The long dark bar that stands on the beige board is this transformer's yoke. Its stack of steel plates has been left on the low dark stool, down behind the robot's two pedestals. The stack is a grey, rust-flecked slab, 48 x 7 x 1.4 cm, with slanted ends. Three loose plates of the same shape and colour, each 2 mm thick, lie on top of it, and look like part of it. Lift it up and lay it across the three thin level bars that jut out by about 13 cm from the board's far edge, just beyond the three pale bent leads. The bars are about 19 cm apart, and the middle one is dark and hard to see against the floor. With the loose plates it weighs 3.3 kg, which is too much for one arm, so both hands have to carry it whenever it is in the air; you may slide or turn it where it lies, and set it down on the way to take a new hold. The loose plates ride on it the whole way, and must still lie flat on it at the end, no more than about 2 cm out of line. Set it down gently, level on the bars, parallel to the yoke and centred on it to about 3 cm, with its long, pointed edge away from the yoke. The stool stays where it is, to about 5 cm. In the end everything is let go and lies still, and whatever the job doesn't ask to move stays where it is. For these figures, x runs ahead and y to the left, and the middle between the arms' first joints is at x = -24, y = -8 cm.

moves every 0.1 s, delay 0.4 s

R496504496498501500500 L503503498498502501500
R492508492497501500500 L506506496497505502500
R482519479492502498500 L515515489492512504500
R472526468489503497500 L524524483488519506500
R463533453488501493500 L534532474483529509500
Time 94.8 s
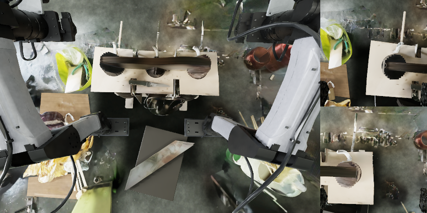C583 R568612319501589546600499498094 L427611320497589546600502502094

R461539443487501491500 L538537467480535511500
R463545436486498489500 L539538461479540512500
R467546437486496487500 L538538458479542512500
R471546437486492486500 L536538456480544511500
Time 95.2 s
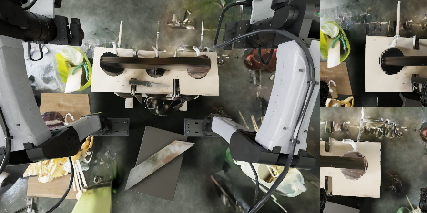C583 R559620315500592538600499502094 L433617319500592540599504490094

R474545438487488485500 L535537456481545510500
R479542436488484484500 L533537454481545508500
R483539435489482483500 L533537455482546507500
R488534434491480482500 L532538455483546506500
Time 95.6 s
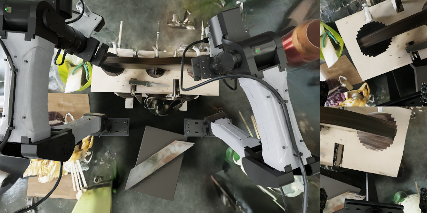C583 R541635296503597523598492518094 L448630311503598519586507449094

R491533434492479481500 L533539456484547504500
R495531433494479481500 L535540459486547503500
R496529432496480482500 L536541460487547501500
R498527432498482486500 L537541459488547499500
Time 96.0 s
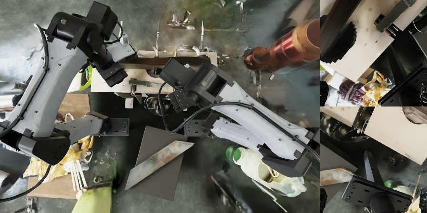C583 R527650275511599512587485548094 L461644298499600500552500415094

R500526432500485489500 L538541457489547497500
R505525435501489494500 L537541456490547496500
R506524438502492497500 L536541455491548495500
R507522442501496500500 L533542454492548495500
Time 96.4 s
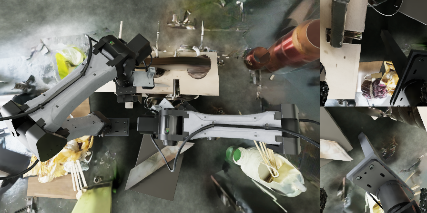C583 R520662250526596513558474577094 L474659283489599488498488401094

R506521444501498502500 L531542453493548494500
R504519445500501505500 L527542451493548494500
R502517444498502506500 L524542451494548495500
R501516444497505507500 L520543449494548495500
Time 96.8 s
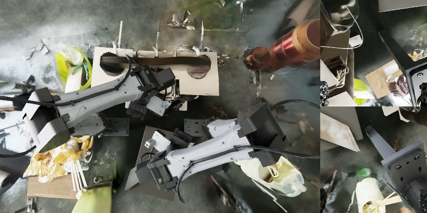C583 R519670231526595518541472587094 L485671271484598489455482412094

R502516445497506507500 L516543449495548495500
R503516447497508506500 L511544450495549495500
R503517448496509506500 L509544450496549496500
R503517448496511506500 L508545451497549495500
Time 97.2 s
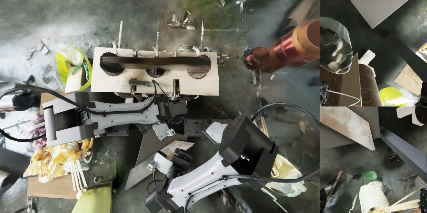C583 R520678213519596520536474590094 L493685255483598494417482447094

R504518448495512506500 L508546451497549495500
R505518446495513506500 L508549452498550494500
R505519446495514505500 L509552451498550494500
R505519446495515505500 L514552450497548492500
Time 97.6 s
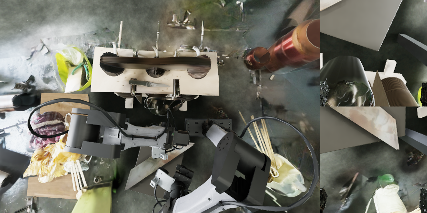C583 R520686194511598514541483589094 L496701235485599499401485502094

R505520448494516505500 L521551448496547491500
R505517455495515504500 L523543453496541490500
R505514461496513503500 L520537459497535491500
R503510473497511502500 L513526472498526493500
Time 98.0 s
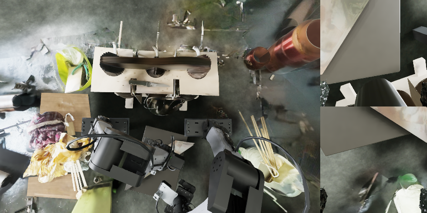C583 R521692179506600508549490586094 L495716221488599503412488545094

R503507482499508501500 L509518481499519495500
R502504492501506500500 L505510491500512498500
R502503496502504500500 L502506496501507499500
R503502500503502500500 L500504499502505501500
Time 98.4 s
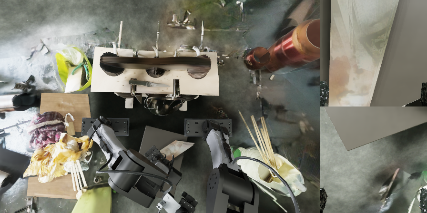C583 R522697164501600500559499581094 L499731206498600501435498576094

R503502502503501500500 L497504501502504502500
R503502502503501499500 L496503502502503502500
R503502502503501499500 L495504502502503503500
R503502503504500499500 L495503502502502502500
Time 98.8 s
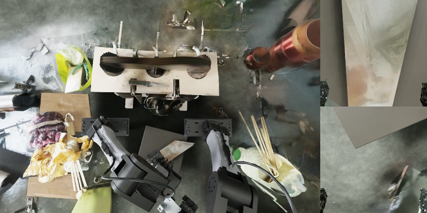C583 R522698160500600497563502577094 L501733202503600499443503582094

R503501504503500499500 L496502502502502502500
R503500506503500500500 L495500503502501502500
R502500506503500500500 L496500503
R501500505 L496500503
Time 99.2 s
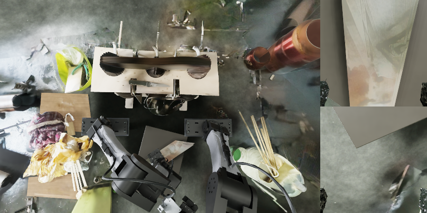C583 R522699160500600497564502577094 L502734202503600499445503583094

R500500504 L497500502
R499500502 L498500502
R498500501
hold
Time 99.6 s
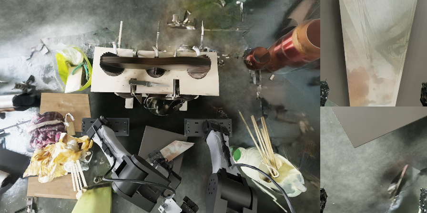C583 R523699160501600499564500577094 L501734202502600500446501584094

hold
hold
L501505499
L501510498500501500500
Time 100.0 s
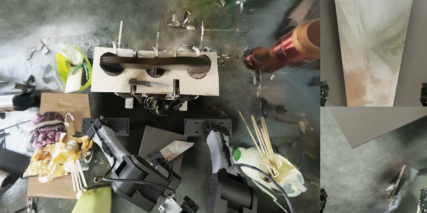C583 R523699161501600500564499577094 L500734202501600500446500584094

L502516497
L504518495499502499500
L506514494498502498500
L508509493497502497500
L509503492497502496500
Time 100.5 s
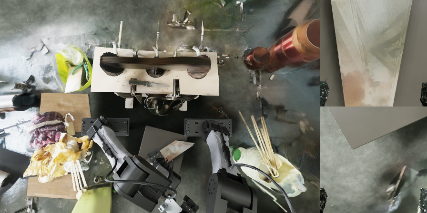C583 R523699161501600500564500577094 L500736203500600502446498584094

L509501492497501496500
L509501493497501496500
L508501494497501497500
L507501494498501497500
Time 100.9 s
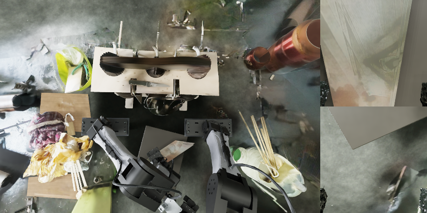C583 R523699161501600500564500577094 L499741203497600503447496585094

L507500494498500497500
L506500495498500497500
L504500497
L502500498
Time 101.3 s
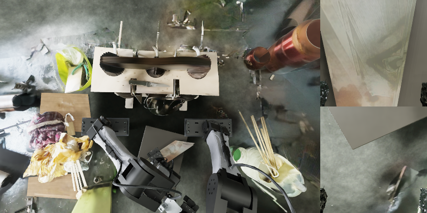C583 R523699161501600500564500577094 L499741203498600502448497585094

hold
hold
hold
L499500501
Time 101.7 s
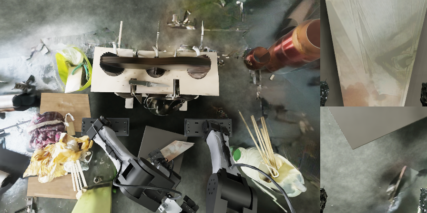C583 R523699161501600500564500577094 L501741201501600501448500585094

L498500502
L499500502
L498500502
L498500502
L498500501
L499501501
L500503500
L501506500
L501508499
L503509498
L506509496
L508509494
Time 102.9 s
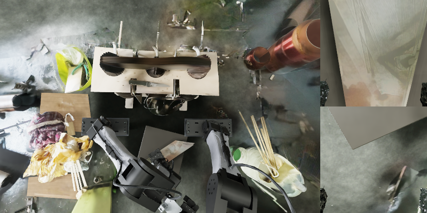C583 R523699161501600500564500577094 L501741201501600500448500585094

L507509495
L506508496
L505506496
L506505496
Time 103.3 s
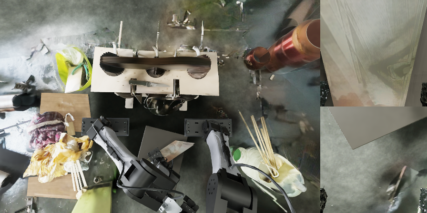C583 R523699161501600500564500577094 L500744202499600502448498585094

L506504496
L506503496
L506501496
L506500496
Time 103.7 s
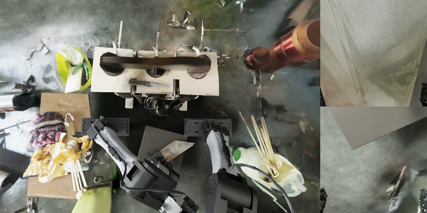C583 R523699161500600500564500577094 L499747202499600502448498585094

L506500496
L505500496
L503501498
hold
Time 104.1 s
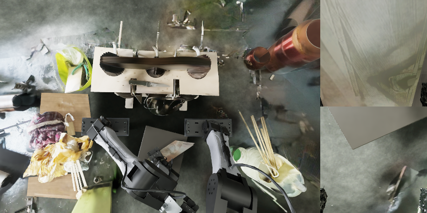C583 R523699161500600500564500577094 L500747202500600501448499585094

hold
hold
hold
hold
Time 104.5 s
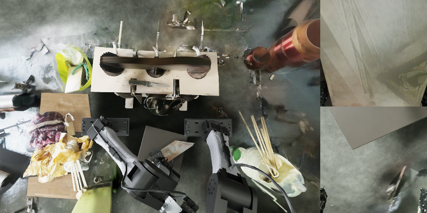C583 R523699161500600500564500577094 L501747201501600500448500585094

L500500500500500500461
L500500500500500500461
L501499499500500500479
L503499498499500499481
L503499498499500499481
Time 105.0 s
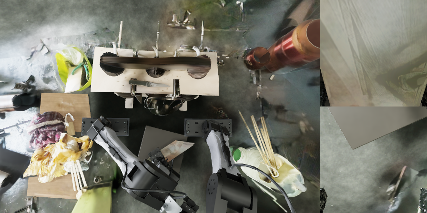C583 R523699161500600500564500577094 L501748202501600501448500585085

L503499498499500499481
L502499498
L502499498
L502499498499497499490
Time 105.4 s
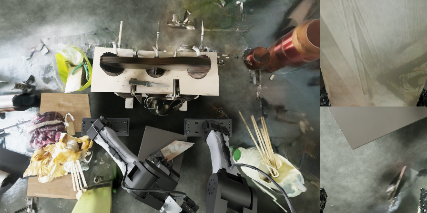C583 R523699161500600500564500577094 L500748202500600502448499585074

L502499497499494499490
L502499497499488499490
L503499497499482499490
L503499496499474499490
L503499495499466499490
L503499495499458499490
L502499494499451499490
L502499495498445500490
L502499494497440500490
L502499495496438501490
L502499496496437500490
L503499497496439500490
